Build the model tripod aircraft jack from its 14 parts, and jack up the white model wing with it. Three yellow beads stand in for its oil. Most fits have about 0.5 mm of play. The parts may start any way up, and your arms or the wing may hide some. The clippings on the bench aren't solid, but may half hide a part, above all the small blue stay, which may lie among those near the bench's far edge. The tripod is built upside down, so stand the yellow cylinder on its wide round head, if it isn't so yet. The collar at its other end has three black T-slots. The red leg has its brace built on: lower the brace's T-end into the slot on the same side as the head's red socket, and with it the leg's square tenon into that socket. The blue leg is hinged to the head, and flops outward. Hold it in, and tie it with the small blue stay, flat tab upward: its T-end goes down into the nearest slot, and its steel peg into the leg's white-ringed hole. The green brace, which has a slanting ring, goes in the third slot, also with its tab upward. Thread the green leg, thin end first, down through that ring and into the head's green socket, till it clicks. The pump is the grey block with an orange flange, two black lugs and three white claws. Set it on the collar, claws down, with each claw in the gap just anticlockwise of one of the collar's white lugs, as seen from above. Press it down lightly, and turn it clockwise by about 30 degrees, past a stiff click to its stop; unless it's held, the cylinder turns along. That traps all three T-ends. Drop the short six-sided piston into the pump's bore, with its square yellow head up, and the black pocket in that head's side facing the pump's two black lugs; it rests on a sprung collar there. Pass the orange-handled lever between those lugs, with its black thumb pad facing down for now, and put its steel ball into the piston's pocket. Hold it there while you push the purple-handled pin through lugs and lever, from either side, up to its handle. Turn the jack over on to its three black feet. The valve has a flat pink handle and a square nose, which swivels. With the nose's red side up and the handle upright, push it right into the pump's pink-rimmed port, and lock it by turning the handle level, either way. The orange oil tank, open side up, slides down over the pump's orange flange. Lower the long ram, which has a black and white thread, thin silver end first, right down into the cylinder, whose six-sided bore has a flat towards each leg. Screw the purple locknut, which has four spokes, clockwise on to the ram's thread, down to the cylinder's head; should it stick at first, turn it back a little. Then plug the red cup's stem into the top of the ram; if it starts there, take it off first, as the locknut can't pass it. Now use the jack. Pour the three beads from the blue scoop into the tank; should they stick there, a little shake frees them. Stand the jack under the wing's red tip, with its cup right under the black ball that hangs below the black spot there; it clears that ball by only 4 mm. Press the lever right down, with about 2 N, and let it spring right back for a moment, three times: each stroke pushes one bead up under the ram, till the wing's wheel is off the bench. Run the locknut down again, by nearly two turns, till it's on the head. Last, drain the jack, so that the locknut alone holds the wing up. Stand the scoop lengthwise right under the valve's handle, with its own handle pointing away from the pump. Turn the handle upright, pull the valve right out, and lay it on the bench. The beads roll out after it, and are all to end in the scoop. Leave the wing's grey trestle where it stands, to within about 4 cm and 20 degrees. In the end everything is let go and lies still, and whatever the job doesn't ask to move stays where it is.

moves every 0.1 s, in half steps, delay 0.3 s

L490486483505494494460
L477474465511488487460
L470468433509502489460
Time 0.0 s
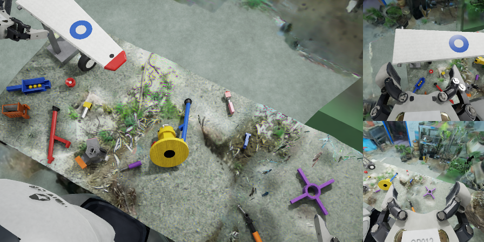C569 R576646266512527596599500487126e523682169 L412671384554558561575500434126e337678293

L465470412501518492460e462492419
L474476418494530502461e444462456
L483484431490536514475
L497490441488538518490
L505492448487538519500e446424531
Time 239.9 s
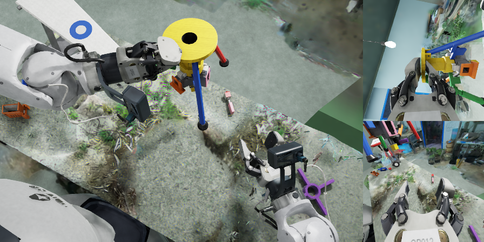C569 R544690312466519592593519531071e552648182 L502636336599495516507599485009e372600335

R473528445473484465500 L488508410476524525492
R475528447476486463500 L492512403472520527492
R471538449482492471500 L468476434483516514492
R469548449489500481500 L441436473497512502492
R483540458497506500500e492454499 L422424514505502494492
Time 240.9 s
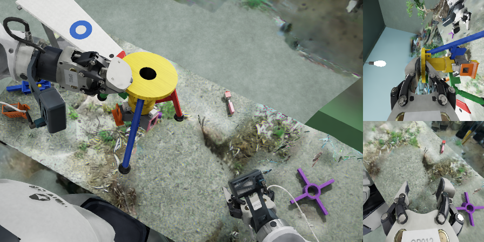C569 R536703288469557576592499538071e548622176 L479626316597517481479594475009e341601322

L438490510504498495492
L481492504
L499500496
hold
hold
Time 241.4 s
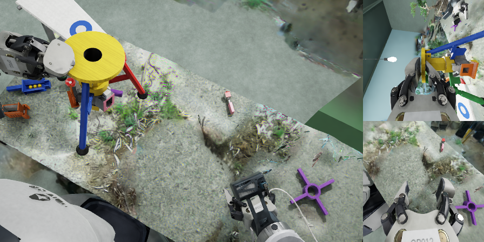C569 R536704288469557576593500538071e548622176 L459621320598514483483597484009e321619308

hold
L472506502502500499492
L441508507506500498492
L431506510505498497492
L433508506507498495492
L432516504505500497492
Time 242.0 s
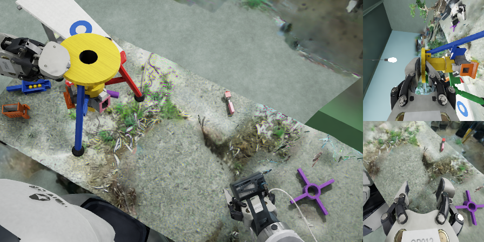C569 R536704288469557576593500538071e548622176 L455622320597514482483597485009e319623305

L435522505502500496492
L440530506
L442540504500498497492
L443542503500500497492
L454548501498500494492
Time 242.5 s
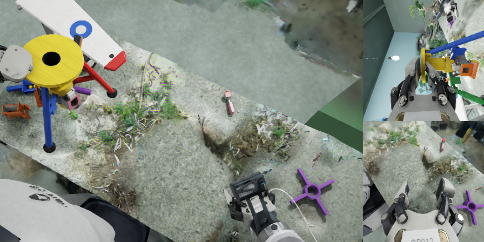C569 R536704288469557576593500538071e548622176 L438627321598513483485598490009e314642289

L461558501497500495492e503532446
L465562495495502496492e505526452
L480564492494504492492
L493570490491506491492
L497572490491506494492
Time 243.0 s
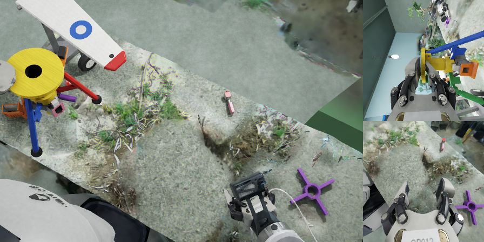C569 R536704288469557576593500538071e548622176 L426640321598510482488599492009e313651274

L511570487493506493492
L521568485491508491492
L527564483491510491492
L538558485494510492492
L547556484494510492492
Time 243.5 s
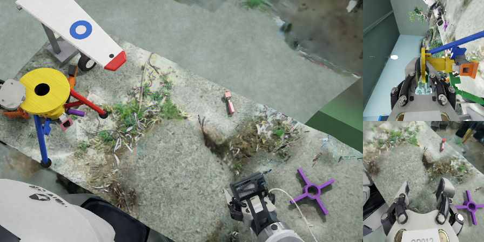C569 R536704288469557576593500538071e548622176 L425656319597502478495599489009e314653271

L549552482494510492492
L554546483496510491492
L560540484499510491492
L561534486499510491492
L565528488499510491492
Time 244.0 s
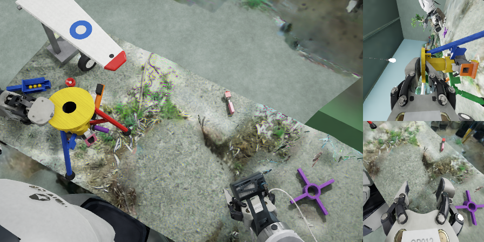C569 R536704288469557576593500538071e548622176 L435670316595494470501599485009e317657282

L568524489501510492492
L568520489501510492492
L570518492503508493492e559548532
L573516495505508497492e560540533
L570514495505508497492
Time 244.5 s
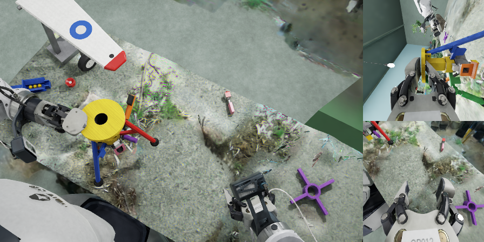C569 R536704288469557576593500538071e548622176 L450679313592489463507599486009e329672290

L571512496506506498492
L573514500507506500492
L572510501506504501492
L568510503507502503492
L562508505507500503492
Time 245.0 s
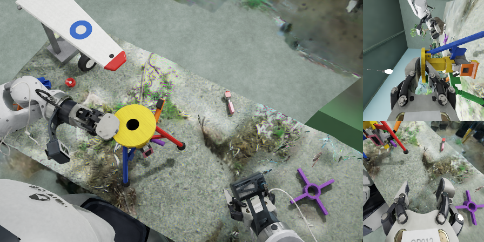C569 R536704288469557576593500538071e548622176 L468685312589489457508599491009e345682297

L551506506505500504492
L541504503
L531502502504500502492
L520504508504498502492
L511506512501496502492
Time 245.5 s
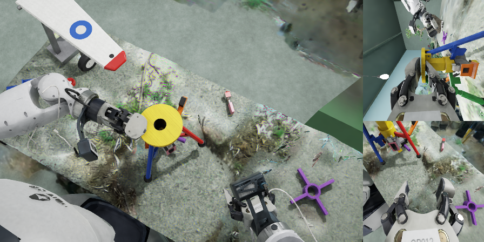C569 R536704288469557576593500538071e548622176 L483688314589494455504600497009e357686302

L506508513500494503492
L507506510
L505504507501496502492
L505502507
L505500507501498502492
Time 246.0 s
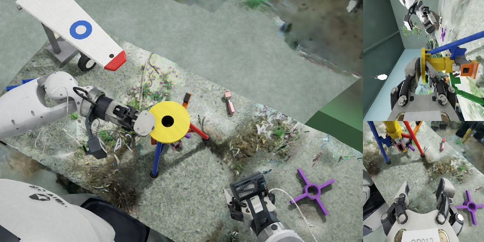C569 R536704288469557576593500538071e548622176 L486690316591497458502600499009e360687303

L505502507501496502492
L503500505
hold
hold
hold
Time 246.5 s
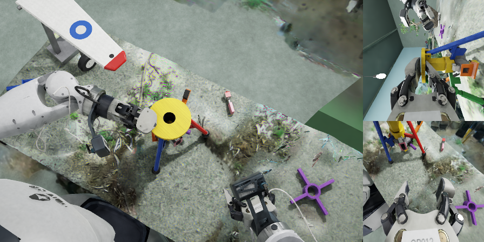C569 R536704288469557576593500538071e548622176 L487691319592500461500600500009e361687303

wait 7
L500506500
L502510499
L500514500
L499516498
L499518498500500503492
L500518497
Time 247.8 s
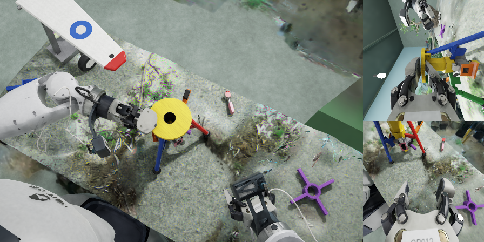C569 R536704288469557576593500538071e548622176 L488692319592499461501600500009e361687303

L500514497
L499510498
L499508498
L499510498
L499510498
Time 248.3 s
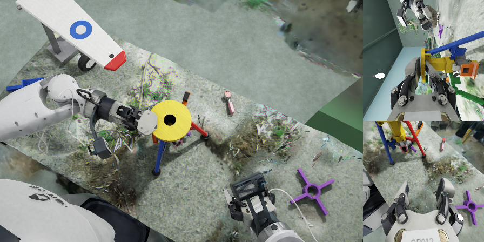C569 R536704288469557576593500538071e548622176 L488695318592499461500600499009e361687303

L500510497
L500508497
L499508498
L500510500
L500512500
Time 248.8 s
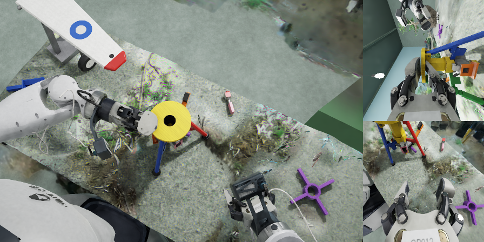C569 R536704288469557576593500538071e548622176 L488696318592499461500600499009e361687302

L499510498
L499512498
L499512498
L499510498
L499510498
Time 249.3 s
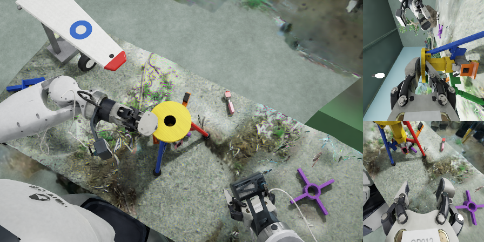C569 R536704288469557576593500538071e548622176 L488696318592499461501600499009e362688302

L499510498
L499510498
L499510498
L500500500500500500492
hold
hold
hold
L500500500500500500514
L500500500500500500514
L500500500500500500511
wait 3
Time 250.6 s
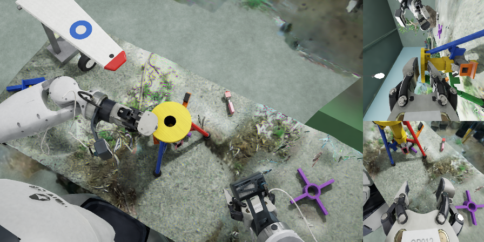C569 R536704288469557576593500538071e548622176 L488697318592499461501600500020e362687302

hold
L485498506
L474498511
L470502516
L483500510
L486500508
L484498509
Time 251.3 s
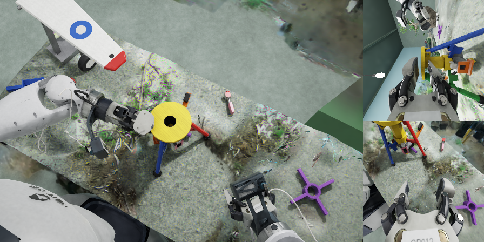C569 R536704288469557576593500538071e548622176 L485697319592499461501600499021e360687302

L483500510
L487498509
L489498508
L486498508
L486500508
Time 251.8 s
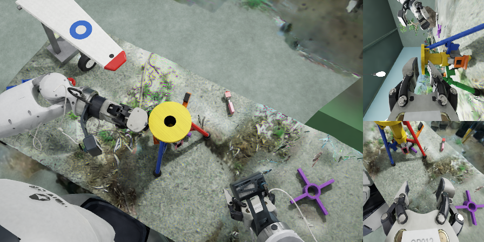C569 R536704288469557576593500538071e548622176 L481697321592499461501600499021e357686302

L492500506
L496500505
L498500504
L498500504
L498500504
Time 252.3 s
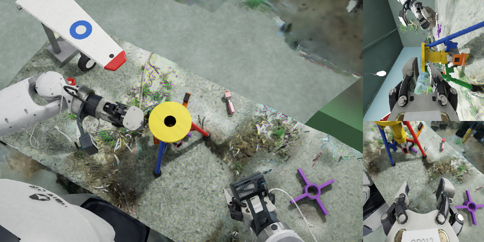C569 R536704288469557576593500538071e548622176 L479697322592499461501600499021e356685302

L498500504
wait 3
R506502525497502500460 L480496507
R510504549494506499460 L462492515
R509508567496506498469 L447494523
R509514572496506498488 L445496522
R509518575497506500500 L443498523
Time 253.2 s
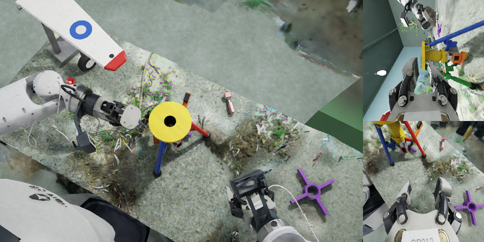C569 R537705290470559575593501537050e549626177 L476696323592499461501600499021e354685302

R508506553 L462498515
R505508553500504500500 L463500517
R510518562496504498500 L454502518
R506520574497506500500 L442504526
R505508553 L461504518
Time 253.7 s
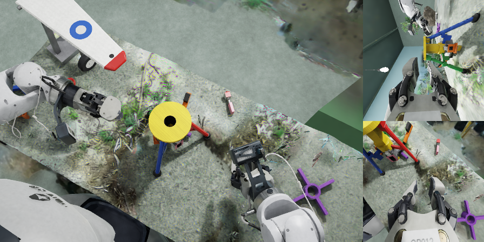C569 R538710305474563573595501533029e552649183 L464695328592499461501600499021e346680302

R503514549497504500500 L473506514
R507524559496504498500e482566562 L475508510
R504526571496504498500e477568575 L472510512
R503516549 L481508508
R503516549498504501500 L492504503
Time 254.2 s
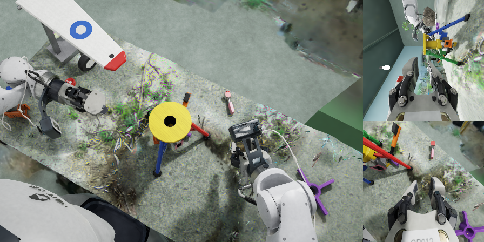C569 R540715319478566572596500529029e549667195 L454696332592499461501600500021e342678301

R506526550494504499500 Le496492508
R501524550 Le496490508
R503518542497504500500
R502514530
R500512524
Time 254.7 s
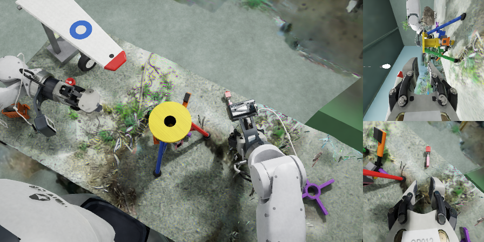C569 R541722332481569570596500526029e545678209 L450697333592499462501600499021e340676302

R502512520
R500512517499500498500
R500510514
R499506513
R501506509498502501500
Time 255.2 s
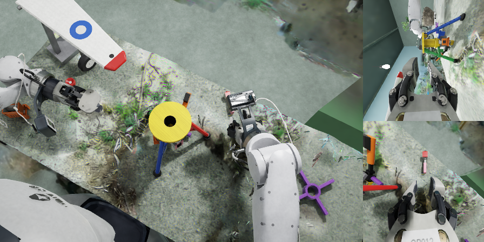C569 R541725339482570570597500525029e543680217 L451697333592499461501600500021e340676302

R500506510
R500506510
R500506510
R500502507
hold
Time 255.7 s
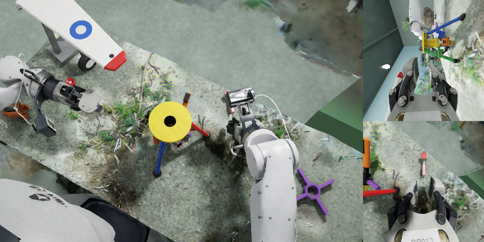C569 R541727341483570569597500524029e542681220 L451697333592499461501600500021e340676302

hold
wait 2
R494516519497500500494
R490532534496498498494
R490526527
R496516515
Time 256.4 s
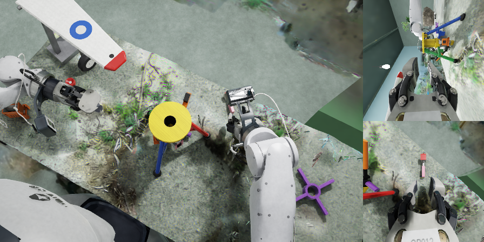C569 R541728343483571569597500524028e542681222 L451697333592499461501600500021e340676302

R499512513
R495514513
R496514512
R499508508498500501476
R500502503498500501476
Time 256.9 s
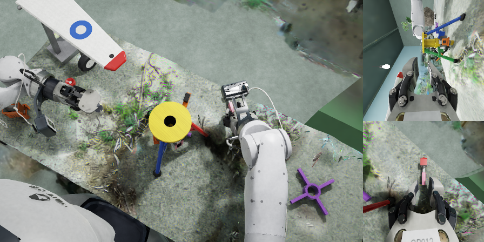C569 R539733348483572568597500525023e539683228 L451697333592499461501600500021e340676302

R501498502501500502488
R500500500501500502492
R500500500500502500492
R500502497500502500492
R499486498
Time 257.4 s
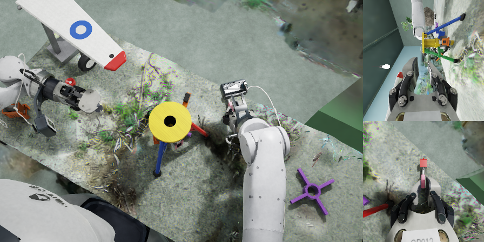C569 R539735350483572567597500525009e538683230 L451697333592499461501600500021e340676302

R502470499
R501458502
R502456503
R502472503
R501488504
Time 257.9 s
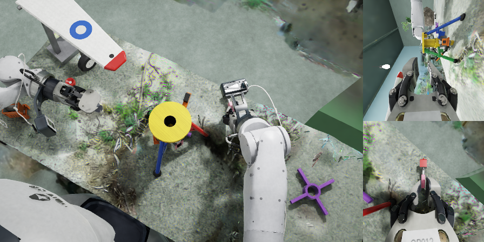C569 R539732349483572567597501524009e539682229 L451697333592499461501600500021e340676302

hold
hold
R499472488501504502492
R499446474504508502492
R501434436511510505492
R498438401515510507492
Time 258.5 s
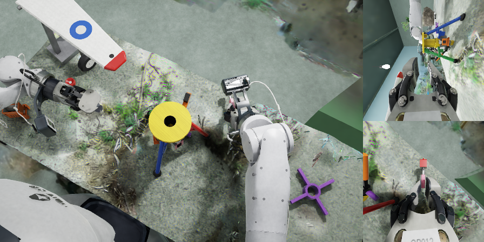C569 R539727349483572568597501524009e540681227 L451697333592499461501600500021e340676302

R485466378515500504492
R464488373516486501492
R439516376508470497492e506452378
R425528384503458493492e504446406
R405538408500454493492
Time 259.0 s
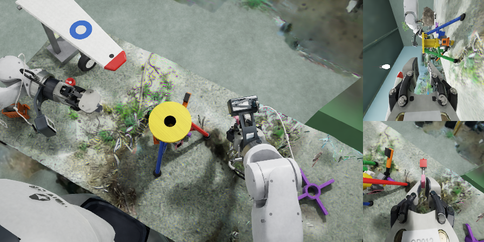C569 R538713329483562576598503520009e545677204 L451697333592499461501600500021e340676302

R398546423494452492492
R404542458494462495492
R425536487495476496492
R457516501500488500492
R484502502
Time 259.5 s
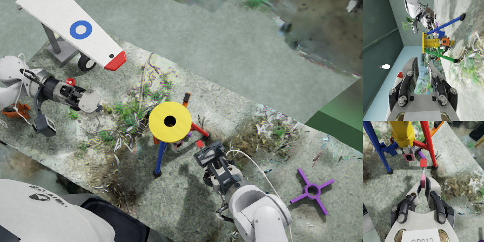C569 R517721306460563566584497554009e547668187 L451697333592499461501600500021e340676302

hold
hold
hold
R497502502499500498492
R493502505
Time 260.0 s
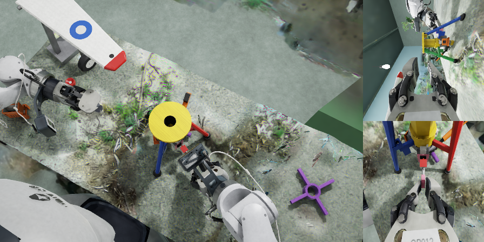C569 R510724305455564562580497561009e545672189 L451697333592499461501600500021e340676302

R490500507498502501492
R492500506
R492498506
R493498507
R493498507
R493500507
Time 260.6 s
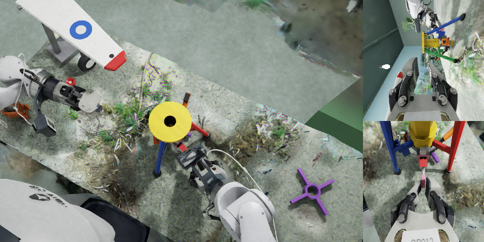C569 R509725306456565562580497560009e545673190 L451697333592499461501600500021e340676302

R496500505
R500502503
R500502500
R498502501
R498504501
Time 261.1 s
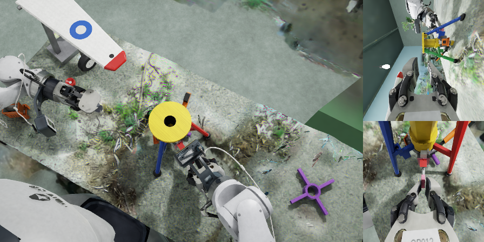C569 R507725307456565562580497560009e544675191 L451697333592499461501600500021e340676302

R498504501
hold
R500502500
R499504498
R499504498
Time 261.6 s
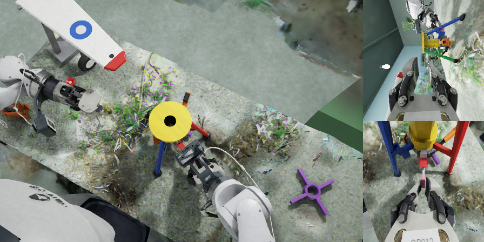C569 R507725308456565562580497560009e544675191 L451697333592499461501600500021e340676302

R499504498
R500504500
R498506501
R497506500
R500500500
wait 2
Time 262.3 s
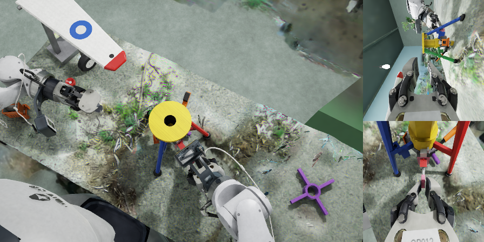C569 R507726308456564563580497560009e544675191 L451697333592499461501600500021e340676302

hold
hold
R500498500495500496508
R497494500489498491500
R497492502486498488500
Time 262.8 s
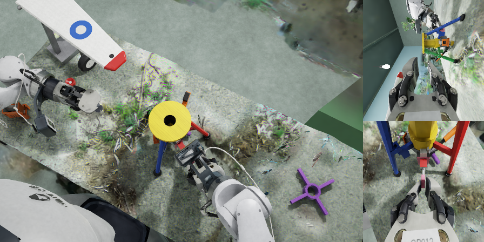C569 R507726308456565562580497560009e544675192 L451697333592499461501600500021e340676302

R496488505487500489500
R495486506489500491500
R493486507491500491500
R491490511497500495500
R489494513
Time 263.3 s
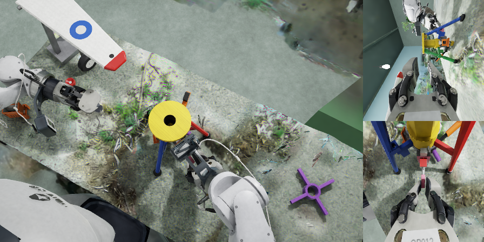C569 R508725308462575554580497560009e544677196 L451697333592499461501600500021e340676302

R493496507
R496498508
R496498508
R494498509
R494498509
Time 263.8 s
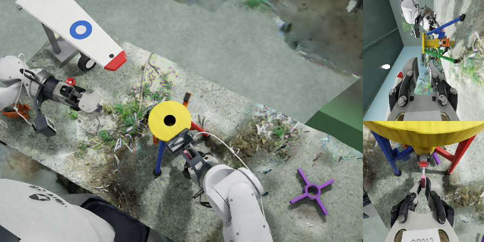C569 R506724309464577552580497560009e544678200 L451697333592499461501600500021e340676302

R494498512
R495498511
R494498509
R494498509
R494498509
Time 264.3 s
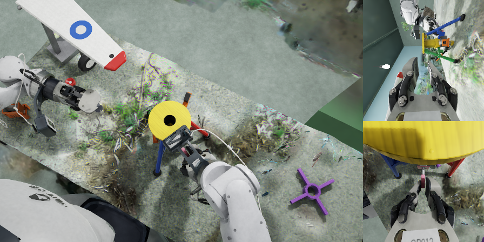C569 R504724311464577552580497560009e543680202 L451697333592499461501600500021e340676302

R494498509
R494498509
R494498509
R497500507
hold
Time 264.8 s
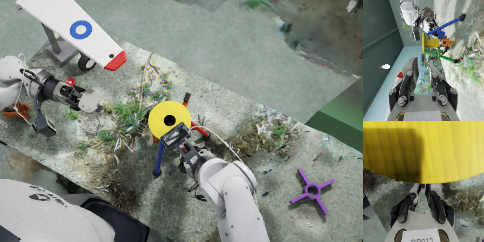C569 R503724313464577552580497560009e543681204 L451697333592499461501600500021e340676302

hold
hold
R501498502513500484490
R501498502526500467491
R491500494529498462492
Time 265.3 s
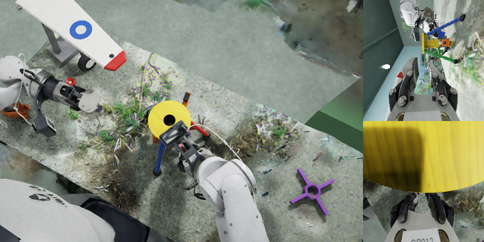C569 R503724314464577552580497560009e542682204 L451697333592499461501600500021e340676302

R487500492529498462492
R487500492528498463492
R485500493528498463492
R485500493528498463492
R485502493529498465492
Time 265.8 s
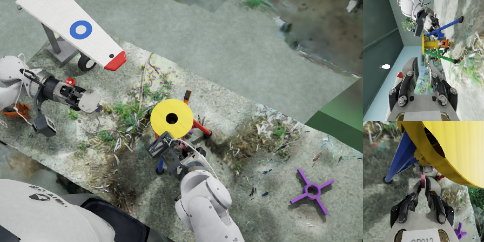C569 R504723315489571570573458554009e541682198 L451697333592499461501600500021e340676302

R488502494531498464492
R488504494529498462492e473520480
R489504495528500463492e471524484
R489506495527500466492
R492506496528500463492
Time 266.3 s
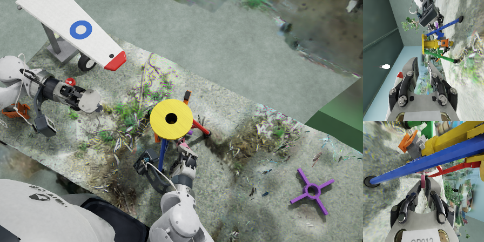C569 R504723314511549587550422537009e538684193 L451697333592499461501600500021e340676302

R493506497529500462492
R496506498529500462492
R498506497529500462492
R499506498517500478492
R499506498
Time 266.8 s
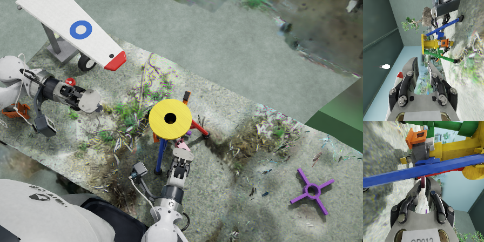C569 R503722314523517596518402513009e532689192 L451697333592499461501600500021e340676302

hold
hold
R500500500500500500514
R500500500500500500509
R500500500500500500506
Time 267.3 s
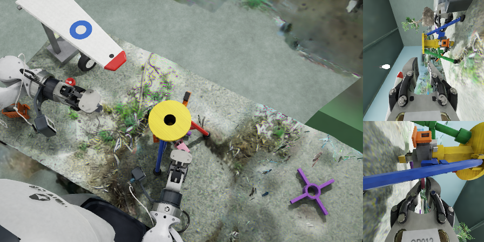C569 R503723314524504597505400503009e529692193 L451697333592499461501600500021e340676302

hold
hold
hold
R497500485
R493498473
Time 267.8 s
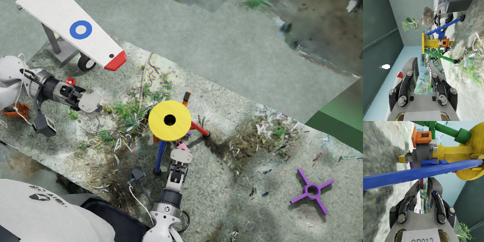C569 R503723314524504597505400503017e529691192 L451697333592499461501600500021e340676302

R491500467
R493500480
R494500485
R496498483
R496500483
R495502486
